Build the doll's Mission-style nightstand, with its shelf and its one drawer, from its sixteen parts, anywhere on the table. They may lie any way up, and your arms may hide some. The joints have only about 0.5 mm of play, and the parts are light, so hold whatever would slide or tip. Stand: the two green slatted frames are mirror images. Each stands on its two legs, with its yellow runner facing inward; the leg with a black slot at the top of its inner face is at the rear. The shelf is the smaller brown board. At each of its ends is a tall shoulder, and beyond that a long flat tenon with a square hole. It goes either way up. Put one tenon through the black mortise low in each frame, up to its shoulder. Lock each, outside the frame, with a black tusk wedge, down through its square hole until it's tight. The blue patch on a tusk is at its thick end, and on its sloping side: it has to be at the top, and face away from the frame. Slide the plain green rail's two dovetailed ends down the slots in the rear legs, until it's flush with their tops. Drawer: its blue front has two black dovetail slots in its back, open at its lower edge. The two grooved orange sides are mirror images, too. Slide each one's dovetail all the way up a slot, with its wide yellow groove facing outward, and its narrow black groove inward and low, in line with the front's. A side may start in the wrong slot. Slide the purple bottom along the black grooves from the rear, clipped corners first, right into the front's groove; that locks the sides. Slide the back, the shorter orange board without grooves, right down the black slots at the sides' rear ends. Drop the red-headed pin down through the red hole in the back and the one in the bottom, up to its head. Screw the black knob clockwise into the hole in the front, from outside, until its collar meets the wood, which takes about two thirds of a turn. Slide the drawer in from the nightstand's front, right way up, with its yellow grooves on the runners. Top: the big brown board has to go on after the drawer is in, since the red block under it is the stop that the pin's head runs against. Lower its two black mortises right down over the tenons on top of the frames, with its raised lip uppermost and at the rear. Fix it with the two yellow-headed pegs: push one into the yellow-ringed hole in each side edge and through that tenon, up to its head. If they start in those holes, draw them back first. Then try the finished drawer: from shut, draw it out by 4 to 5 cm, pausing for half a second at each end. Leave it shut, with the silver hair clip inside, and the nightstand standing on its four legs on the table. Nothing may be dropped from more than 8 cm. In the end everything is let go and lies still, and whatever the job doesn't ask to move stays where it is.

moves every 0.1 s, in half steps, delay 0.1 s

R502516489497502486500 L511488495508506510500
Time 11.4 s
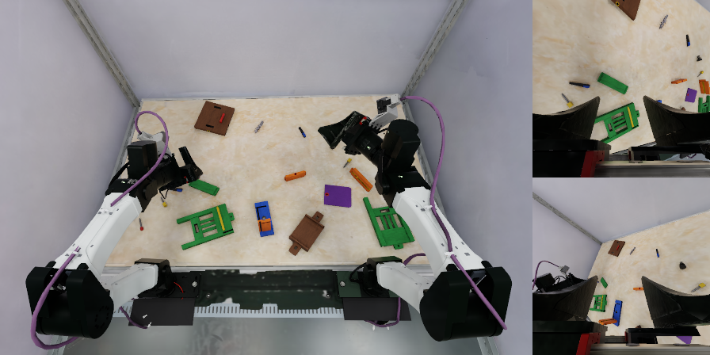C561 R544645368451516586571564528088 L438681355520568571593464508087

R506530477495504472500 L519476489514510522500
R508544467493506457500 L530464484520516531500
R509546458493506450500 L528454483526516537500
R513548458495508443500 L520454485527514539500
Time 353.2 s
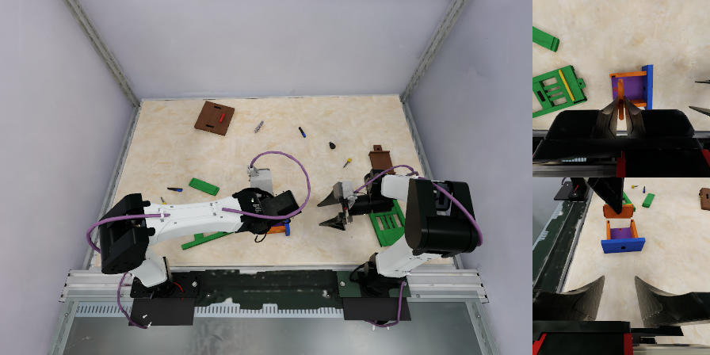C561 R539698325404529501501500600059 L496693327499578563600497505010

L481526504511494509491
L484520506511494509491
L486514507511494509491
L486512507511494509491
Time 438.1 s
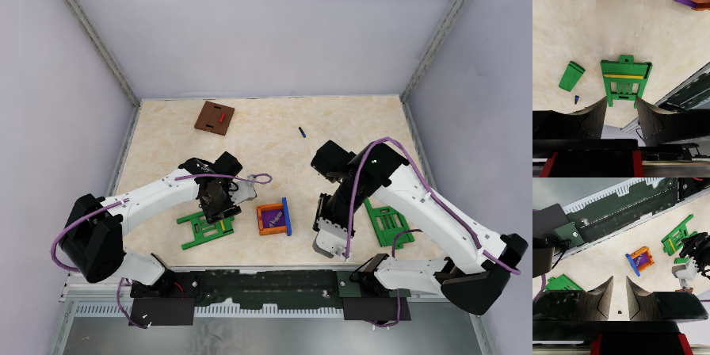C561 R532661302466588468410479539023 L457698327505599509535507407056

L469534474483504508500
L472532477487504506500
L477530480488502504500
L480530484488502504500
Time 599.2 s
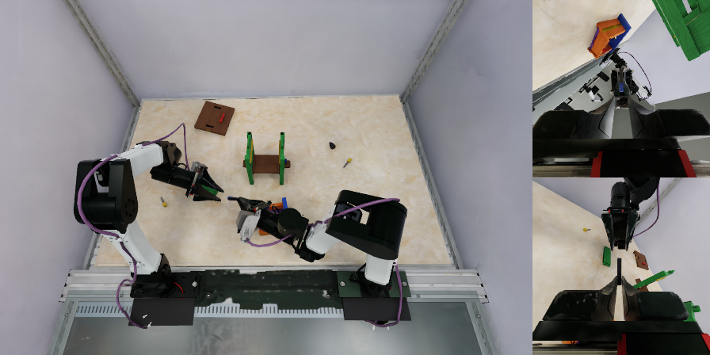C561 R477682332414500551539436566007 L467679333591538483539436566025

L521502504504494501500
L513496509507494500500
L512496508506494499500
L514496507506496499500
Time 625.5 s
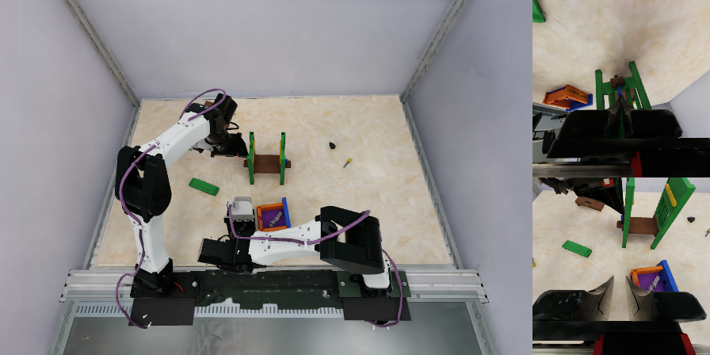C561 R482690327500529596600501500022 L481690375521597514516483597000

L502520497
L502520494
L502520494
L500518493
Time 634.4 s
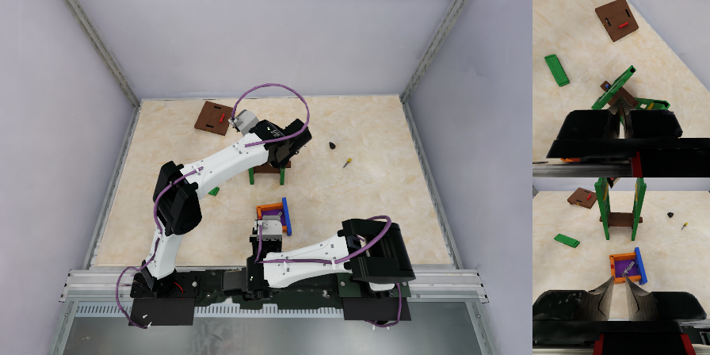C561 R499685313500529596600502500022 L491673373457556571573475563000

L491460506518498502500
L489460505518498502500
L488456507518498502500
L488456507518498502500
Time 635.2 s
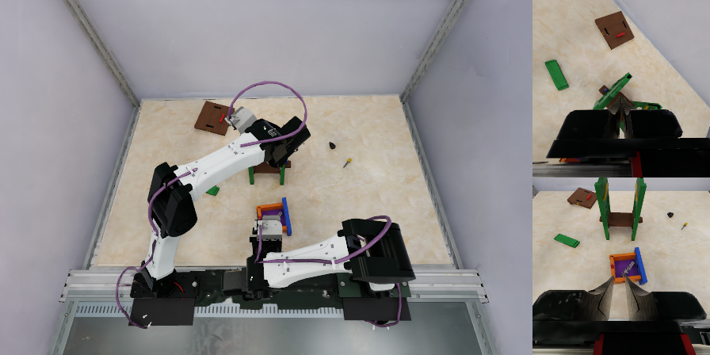C561 R499685313500529596600502500022 L490668374457550575573470562000

L502504497
L501508498
L501508498
L501508498
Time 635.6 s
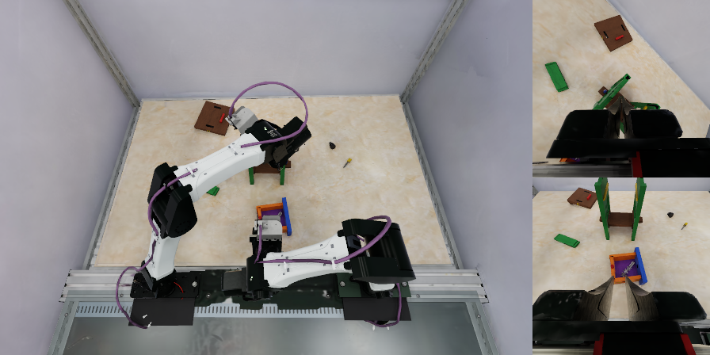C561 R499685313500529596600502500022 L490667374457549575573470561000

L501506498
L501506498
L501506498
L501506498
L501506498
L498506499
L496506499
L493506500
L490504501
L491498503
L489492505
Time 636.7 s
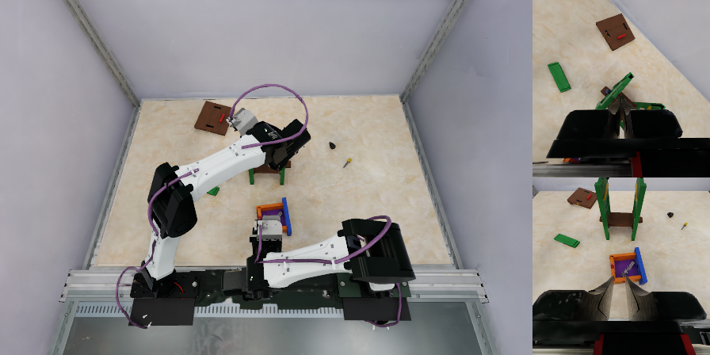C561 R499685313500529596600502500022 L489669373456550575574473562000

L489486505503500492500
L487482506503498492500
L485480504503498492500
L486480507503498492500
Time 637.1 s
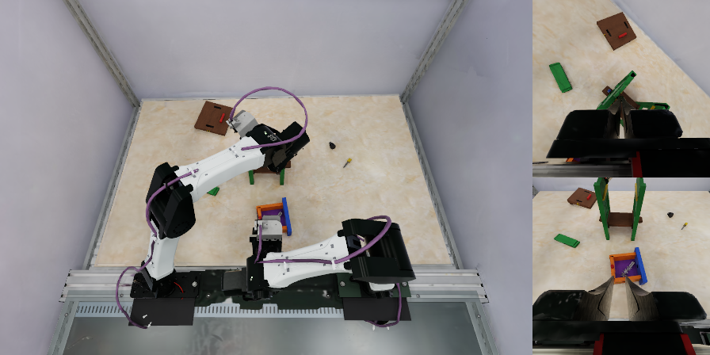C561 R499685313500529596600502500022 L489670373456550575575474561000

L488482507503498492500
L490484508503498492500
L490484508503498492500
L490484508503498492500
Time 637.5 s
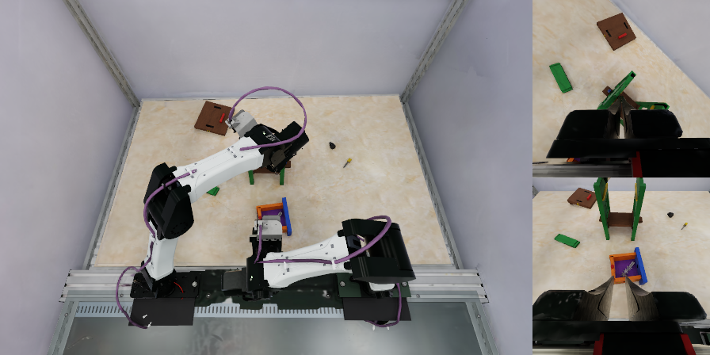C561 R499685313500529596600502500022 L488670373456549575575474561000

L490482508503498492500
L490482508503498492500
L493484507502498494500
L496492502
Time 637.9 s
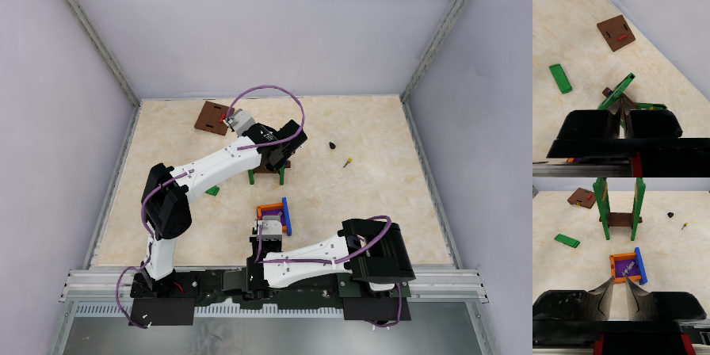C561 R499685313500529596600502500022 L487668374456549575574471561000

hold
L503504499
L503504499
L503504499
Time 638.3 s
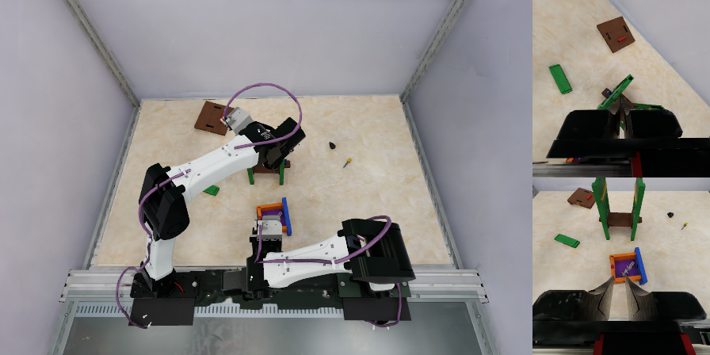C561 R499685313500529596600502500022 L487668374457550575574471561000

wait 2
L506502499
L508502498
L511502498
L513502499
L514502500
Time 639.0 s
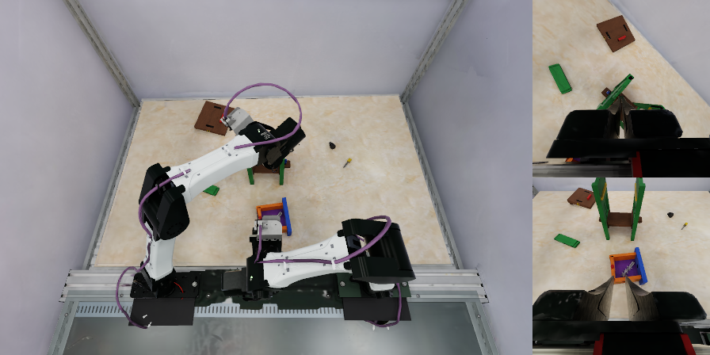C561 R499685313500529596600502500022 L487668374457550575574471561000

L516504501
L517510499
L518516498
L519518496
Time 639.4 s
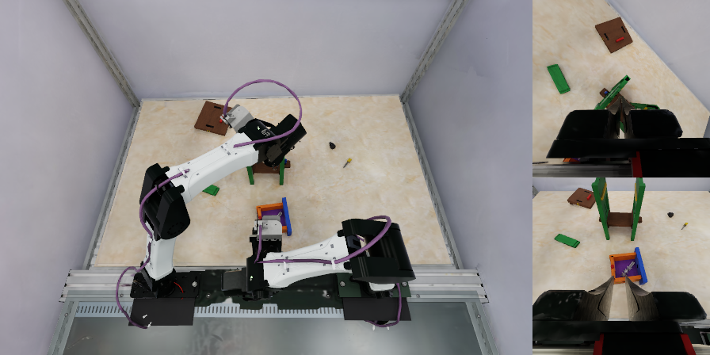C561 R499685313500529596600502500022 L488666374458550576573469561000

L519518496
L519502496
L518488495
L515474496
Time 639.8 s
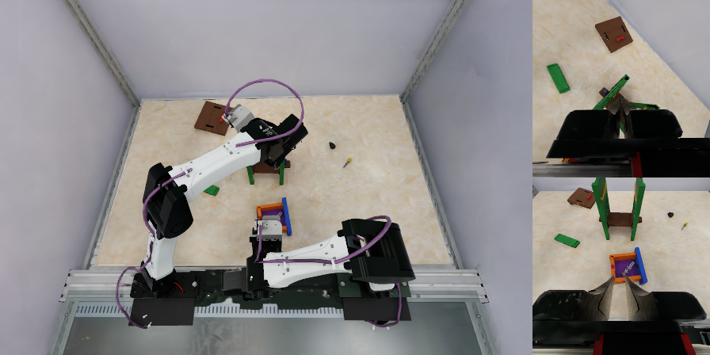C561 R499685313500529596600502500022 L489665375457550575573470561000

L512470493
L510488492
L508506491497500505500
L509520489496500507500
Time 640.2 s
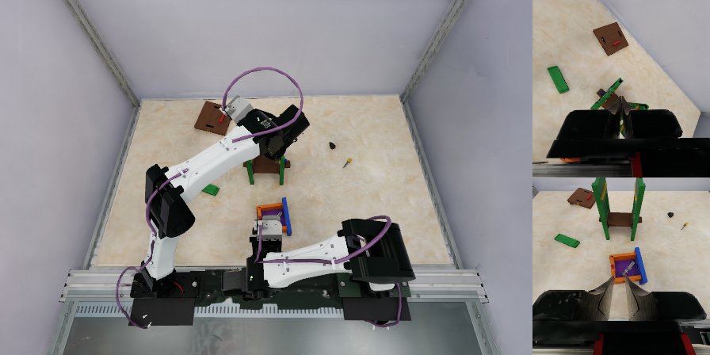C561 R499685313500529596600502500022 L489658375458550576572467561000

L513524492497500505500
L513522494
L513522494
L512518496
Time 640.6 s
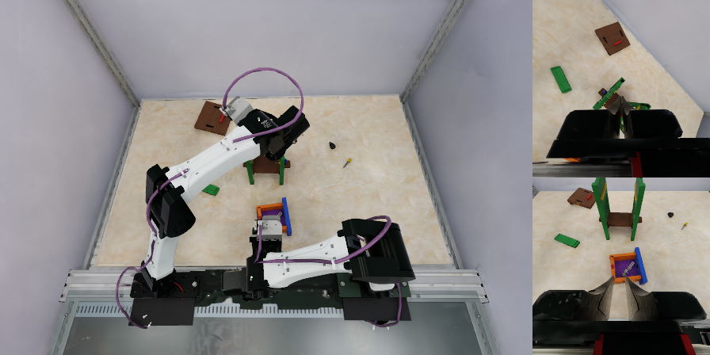C561 R499685313500529596600502500022 L490660374457550575573470561000

L507508497
hold
L499492502
L498492503
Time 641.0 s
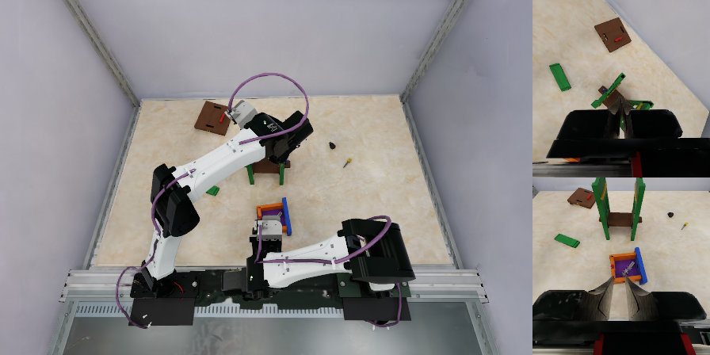C561 R499685313500529596600502500022 L491662373457550575573471562000

L498494503
L496496502
L497496501
L496496502
L496496502
L497496501
L497496501
L488484489
L480470477
L473460468
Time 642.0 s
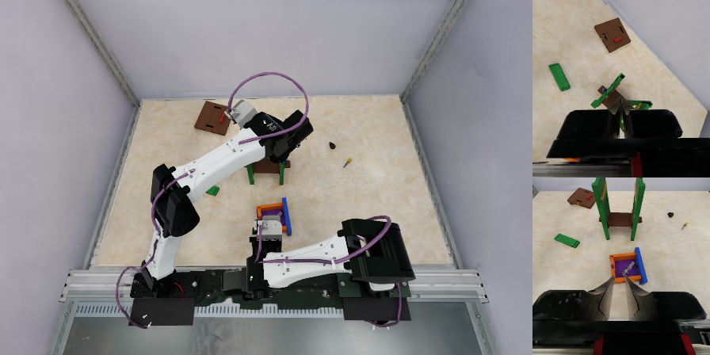C561 R499685313500529596600502500022 L491662373457551575573471562000

L469448460501500498500
L470444456
L468448454499500497500
L457462457491498489500
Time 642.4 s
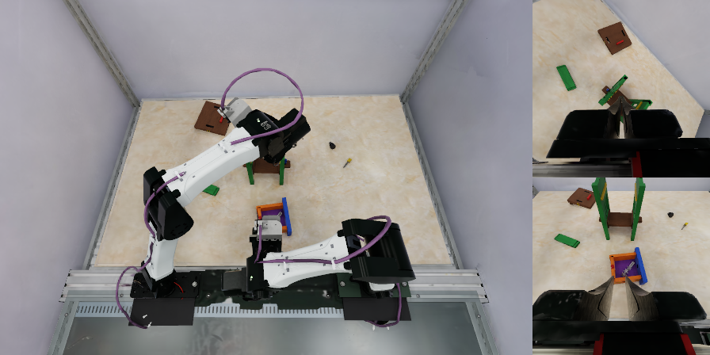C561 R499685313500529596600502500022 L487654369458551575573469561000

L446470459485496480500
L441484465478494468500
L442500471474494463500
L449520483471494461500
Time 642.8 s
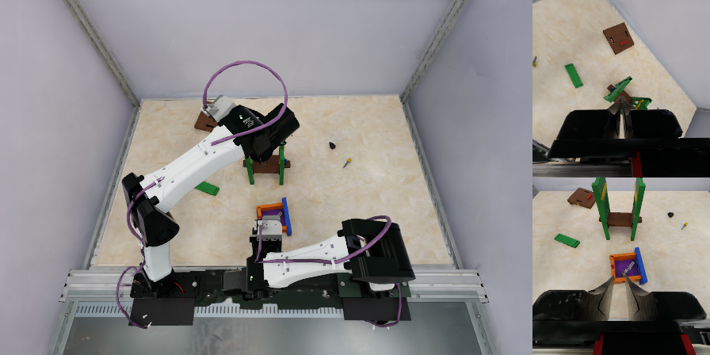C561 R499685313500529596600502500022 L481649365461556573569466564000

L465536488469498460500
L481546497471500457500
L491546503475504454500
L496544509477506451500
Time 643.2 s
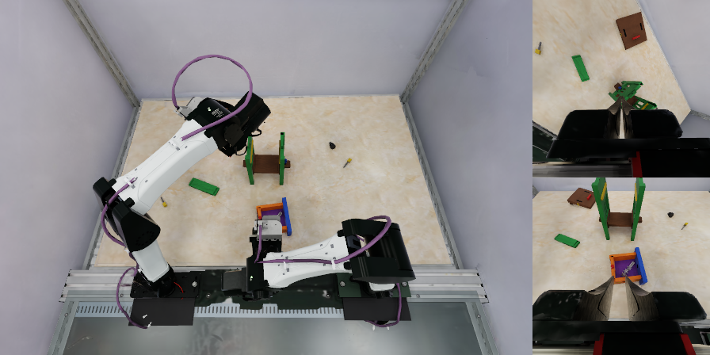C561 R499685313500529596600502500022 L470654365467572561558464574000

L501542513481506449500
L506542516484508448500
L512546518485510447500
L519548522488512446500
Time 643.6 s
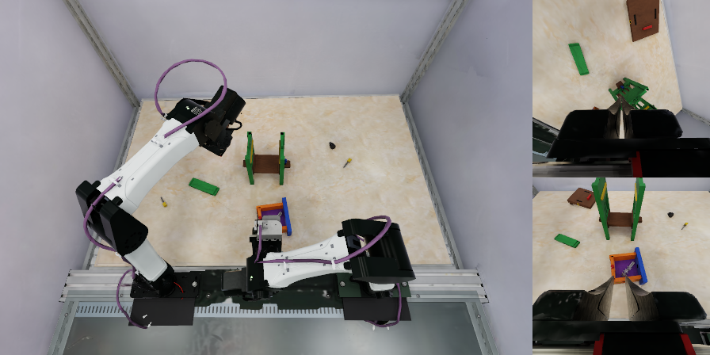C561 R499685313500529596600502500022 L466660367477581553549462579000

L522548524489512445500
L529550529492512444500
L535550531495512443500
L542550531498514446500
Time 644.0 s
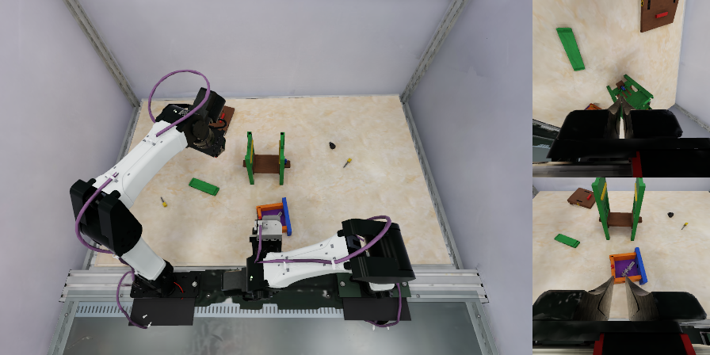C561 R499685313500529596600502500022 L464671370496589545538460583000

L548550532500514447500
L556552531502514451500
L562554530501514455500
L554544524502512465500
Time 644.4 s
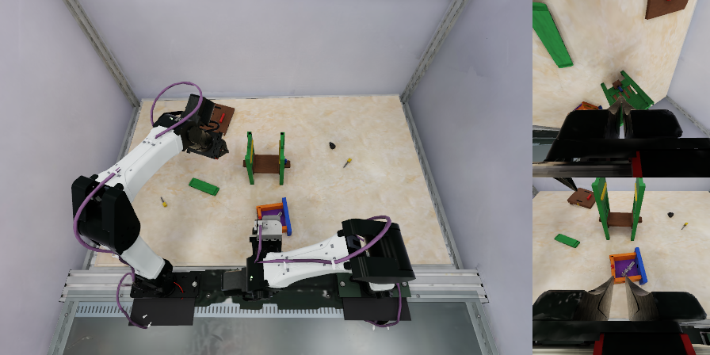C561 R499685313500529596600502500022 L466678373511589544532455584000

L554536517501510474500
L553526511502508479500
L554526510502506482500
L552532506500504486500
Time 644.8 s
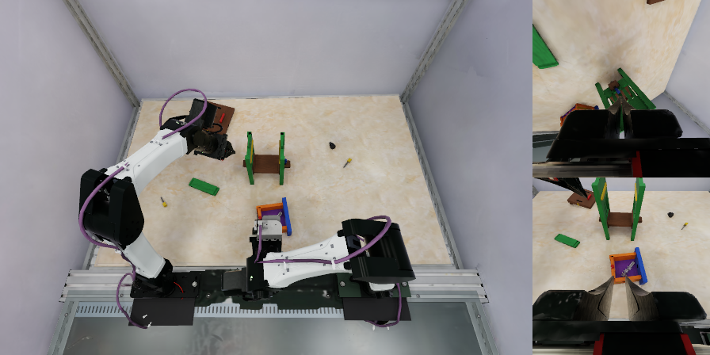C561 R499685313500529596600502500022 L470682376519588544530452583000

L549532499499506487500
L545528497499504487500
L540522498499504487500
L538522497498504489500
